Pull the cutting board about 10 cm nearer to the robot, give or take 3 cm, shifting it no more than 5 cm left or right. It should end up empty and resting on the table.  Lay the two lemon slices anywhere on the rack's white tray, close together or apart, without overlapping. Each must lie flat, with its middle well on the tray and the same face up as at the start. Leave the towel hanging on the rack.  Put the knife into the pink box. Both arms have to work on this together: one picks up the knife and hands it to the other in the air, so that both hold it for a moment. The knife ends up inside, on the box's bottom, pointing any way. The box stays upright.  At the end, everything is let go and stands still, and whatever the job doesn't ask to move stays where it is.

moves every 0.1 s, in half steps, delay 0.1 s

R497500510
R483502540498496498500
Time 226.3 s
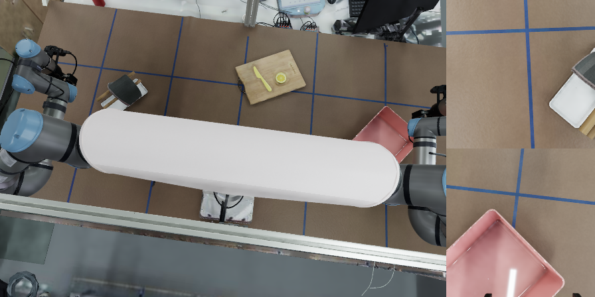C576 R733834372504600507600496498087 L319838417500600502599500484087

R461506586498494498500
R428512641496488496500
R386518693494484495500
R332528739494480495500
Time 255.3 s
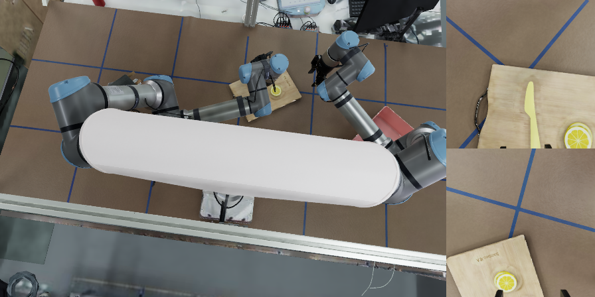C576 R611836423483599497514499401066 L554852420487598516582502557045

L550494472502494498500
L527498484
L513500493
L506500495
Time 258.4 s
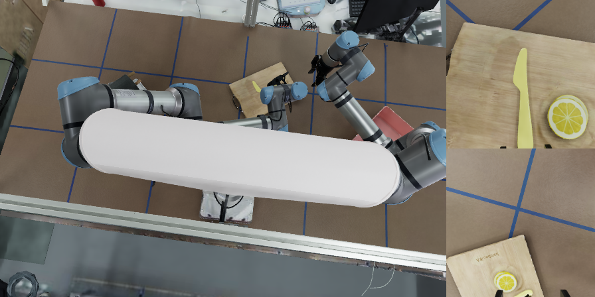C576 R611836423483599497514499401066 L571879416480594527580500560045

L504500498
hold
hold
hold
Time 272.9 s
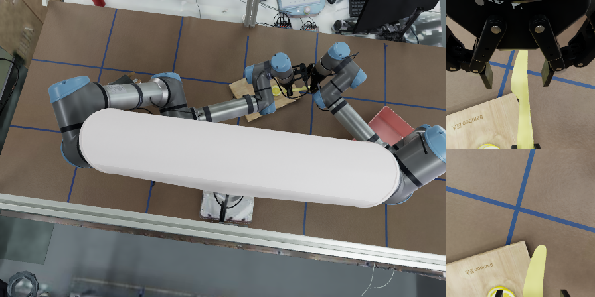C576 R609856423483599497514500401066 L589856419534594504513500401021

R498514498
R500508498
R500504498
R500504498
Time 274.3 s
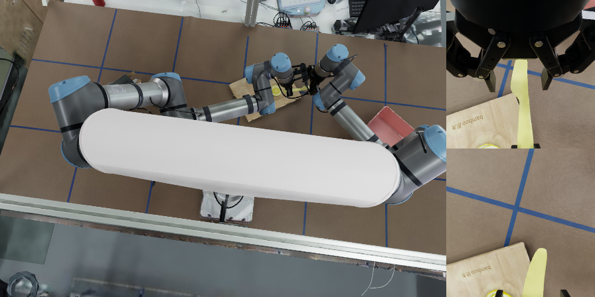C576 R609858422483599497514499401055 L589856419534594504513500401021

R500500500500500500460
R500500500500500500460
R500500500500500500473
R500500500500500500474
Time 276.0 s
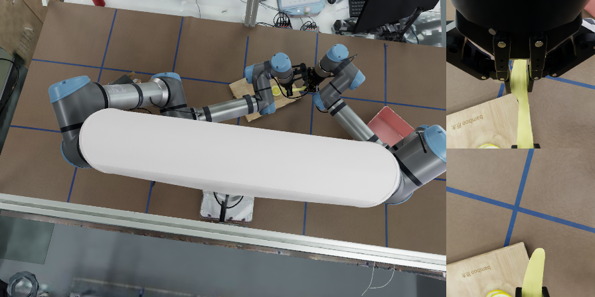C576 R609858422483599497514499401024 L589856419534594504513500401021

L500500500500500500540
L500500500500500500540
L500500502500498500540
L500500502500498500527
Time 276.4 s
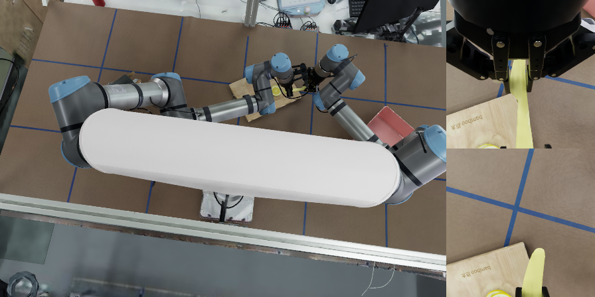C576 R609858422483599497514499401024 L589856419534594504512500401060

L500500502500498500512
L500500502500500500511
hold
hold
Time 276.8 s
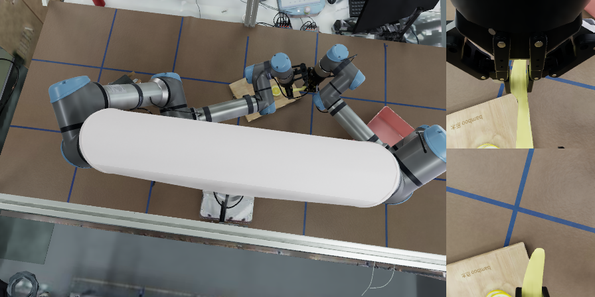C576 R609858422483599497514499401024 L589856419534594504513500401072

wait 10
R520500498
R575502489
R656502472500502496490
R748498446499502494490
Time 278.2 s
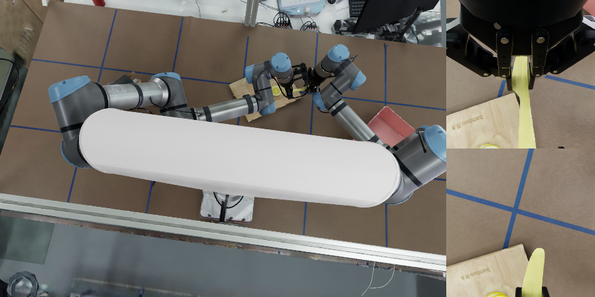C576 R614859422484599497514499401024 L589856419534594504513500401072

R719496451
R774492418499502494490
R707492432
R760486393500504496490
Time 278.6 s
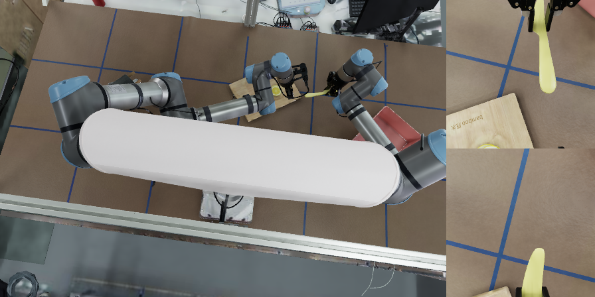C576 R644859415486599497513498401024 L589856419534594504513500401072

R697488413
R745482366
R685486392
R721480342500504502490
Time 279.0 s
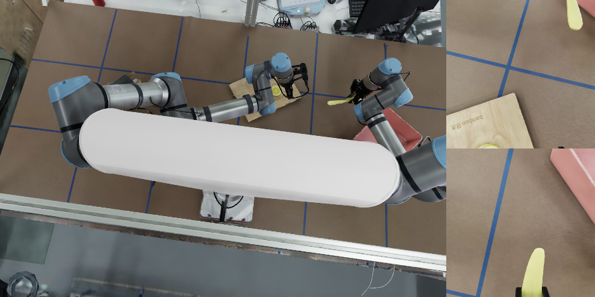C576 R671857402488599497512498401024 L589856419534594504513500401072

R666482373
R688478331500506504490
R688476301503508506490
R648480335503506506490
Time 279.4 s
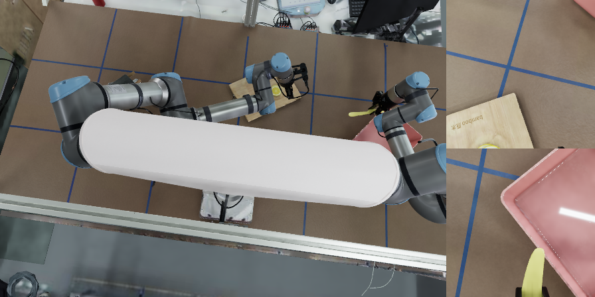C576 R694855384487599497510498401024 L589856419534594504513500401072

R635480322503506506490
R608484336503506506490
R582486362503504506490
R556490401
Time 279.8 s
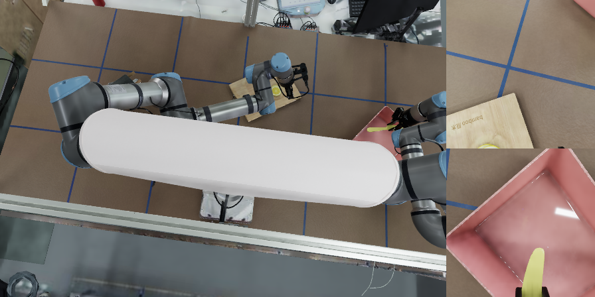C576 R710853364484599498507499400024 L589856419534594504513500401072

R531494439
R515496469
R507498485
R501498494
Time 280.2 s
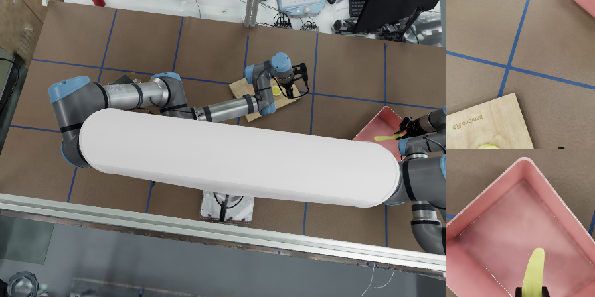C576 R714852356483599499506500400024 L589856419534594504513500401072

hold
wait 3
R500506502
R505528506
R507562511500500498490
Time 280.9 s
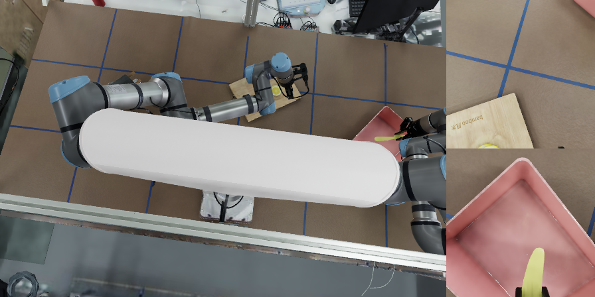C576 R714852356483599499507500400024 L589856419534594504513500401072

R509600513
R507630513
R505652508
R500658500
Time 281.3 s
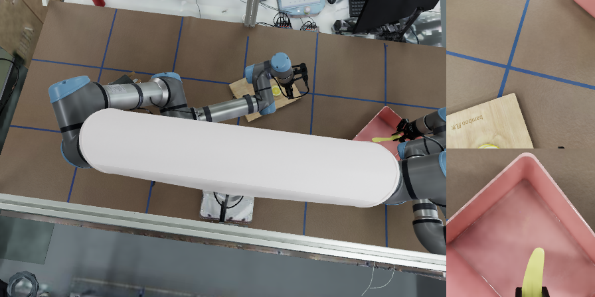C576 R715865358483599499507500400024 L589856419534594504513500401072

R495652490
R493632485
R492602483500500502490
R495568486
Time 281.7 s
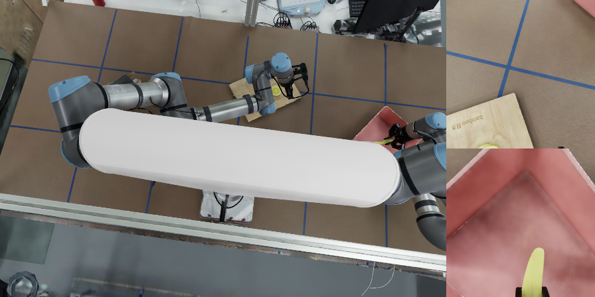C576 R714882357484599499507500400024 L589856419534594504513500401072

R497540492
R498522496
R500512498
R500506500
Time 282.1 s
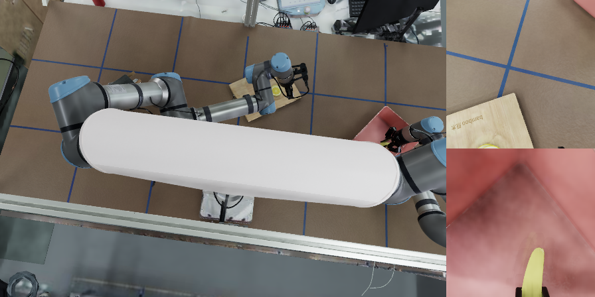C576 R714886356483598499507500400024 L589856419534594504513500401072

hold
hold
R500512500
R500520500
R500528500
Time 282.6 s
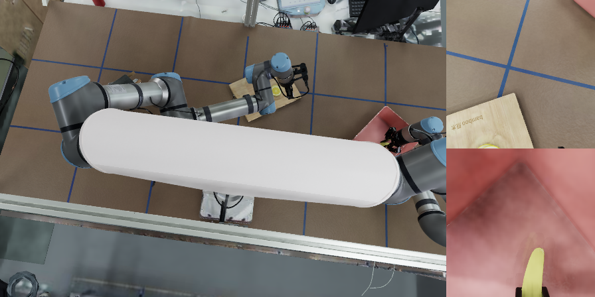C576 R714887356483598499507500400024 L589856419534594504513500401072

R500534500
R500528500
R500520500
R500512500500500500526
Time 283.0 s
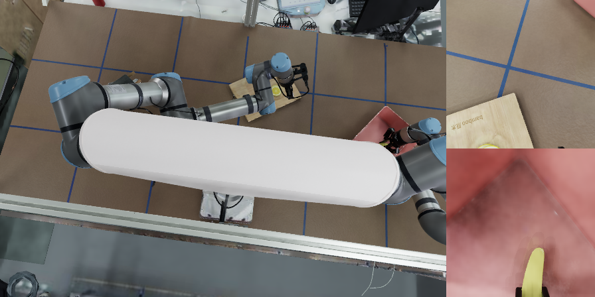C576 R714891356483598499507500400024 L589856419534594504513500401072

R500506502500500500526
R500502502500500500526
R500500502500500500526
R500500500500500500522
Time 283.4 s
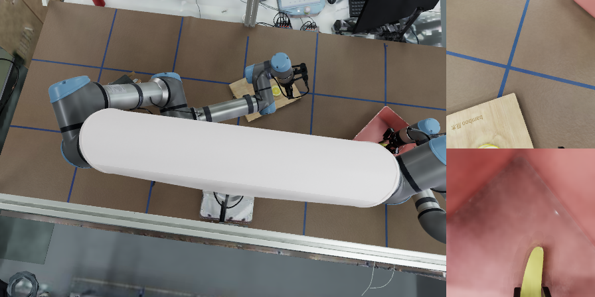C576 R714891356483598499507500400042 L589856419534594504513500401072

R500500500500500500507
hold
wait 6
R500486500
R500474500
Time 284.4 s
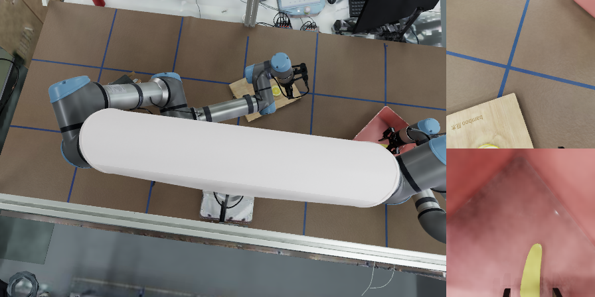C576 R714891356483598499507500400050 L589856419534594504513500401072

R500464500
R502456498
R502460498
R502458498
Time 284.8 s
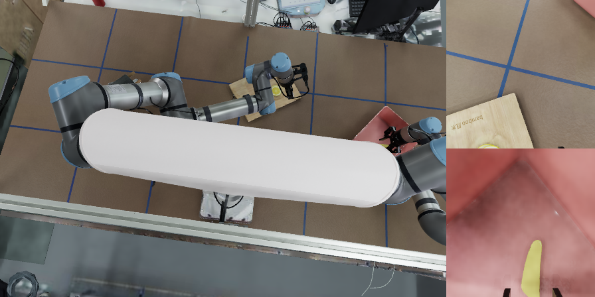C576 R714887356483599499507500400050 L589856419534594504513500401072

R500458498
R500456498
R500454498
R500452498
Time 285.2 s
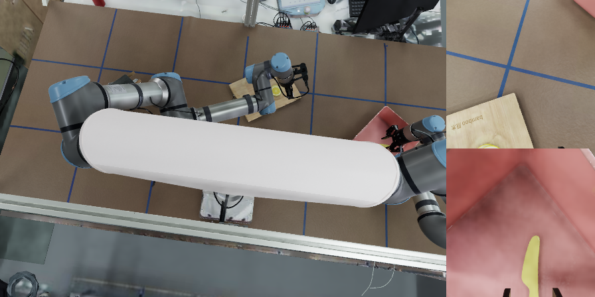C576 R714882356483599499507500400050 L589856419534594504513500401072

R500450498
R500458498
R500458498
R502458498
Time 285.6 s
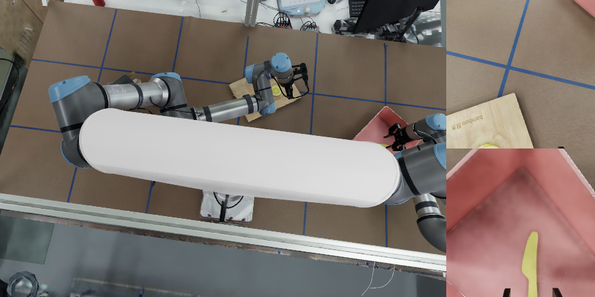C576 R714877356483599499507500400050 L589856419534594504513500401072

R502456498
R502452498
R500452498
R500450498
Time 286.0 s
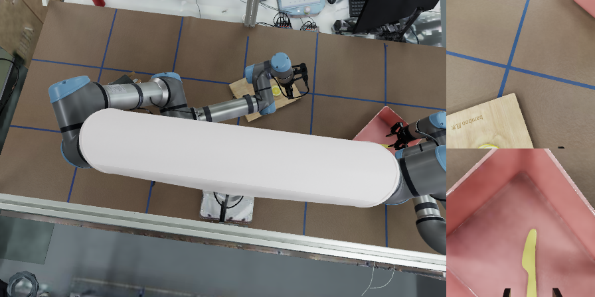C576 R714871356483599499507500400050 L589856419534594504513500401072

R500458498
R500458498
R500458498
R500454498
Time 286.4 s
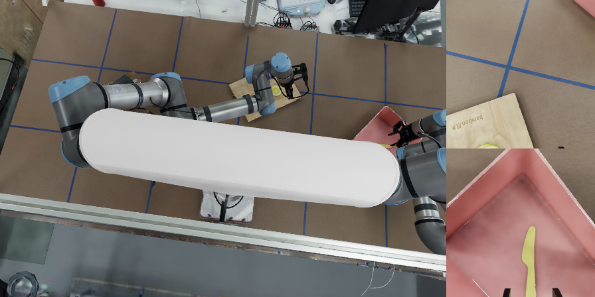C576 R714866356483599499507500400050 L589856419534594504513500401072

R500452498
R500450498
R500450498
R500458498
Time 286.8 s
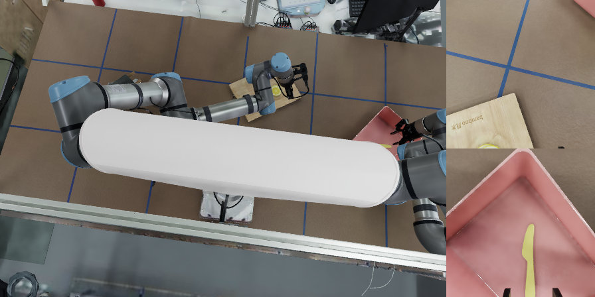C576 R714860356483599499507500400050 L589856419534594504513500401072

R500470498
R500482498
R500490498
R500496498
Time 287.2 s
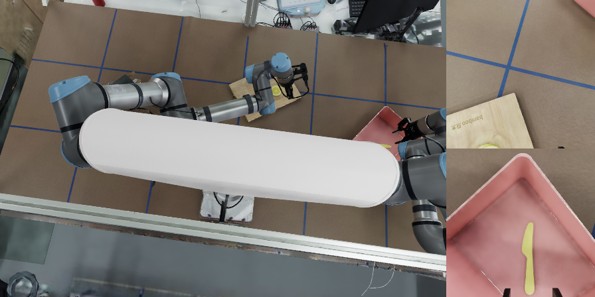C576 R714857356483599499507500400050 L589856419534594504513500401072

hold
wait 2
L498506502502496500500
L497520506506488497500
L491542515513476493500
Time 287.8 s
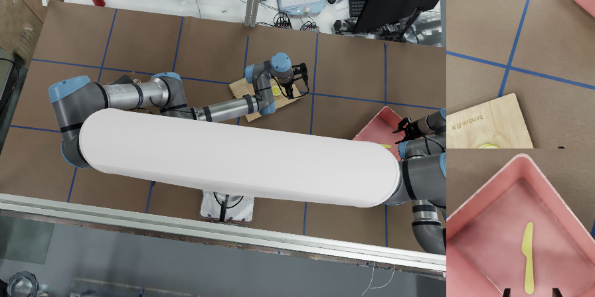C576 R714856356483598499507500400050 L589856419534594505514500401072

L484564523519464486500
L475580530526450478500
L467586533531438469500
L457584532533428461500
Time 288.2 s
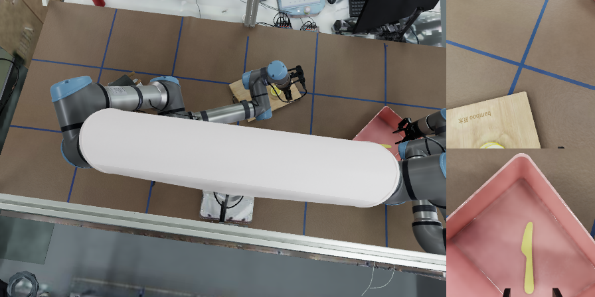C576 R714856356483598499507500400050 L587864422537591519529507405072

L446574527532424453500
L438560521529422445500
L431544514527426441500
L430530508523432442500
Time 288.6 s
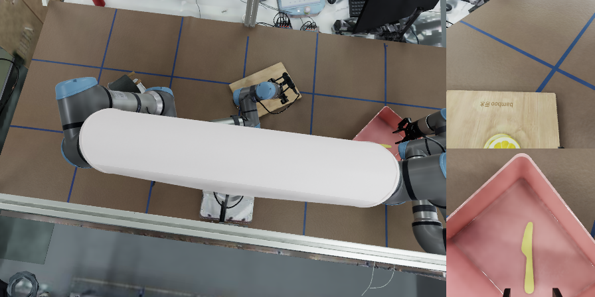C576 R714856356483598499507500400050 L581873426544579543559511420072

L434516504518442448500
L448508500513458459500
L464502499508472473500
L478500498505484484500
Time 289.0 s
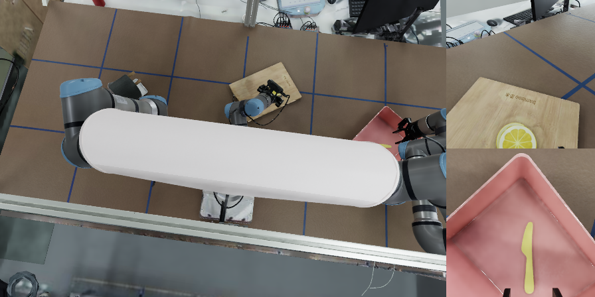C576 R714856356483598499507500400050 L574875426547566559577502436072

L488500499503492492500
L494500499
hold
hold
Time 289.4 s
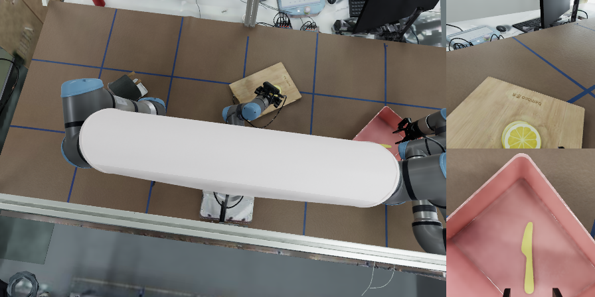C576 R714856356483598499507500400050 L573875426547563561579500439072

hold
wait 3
L505508508
L511516515
L516524521
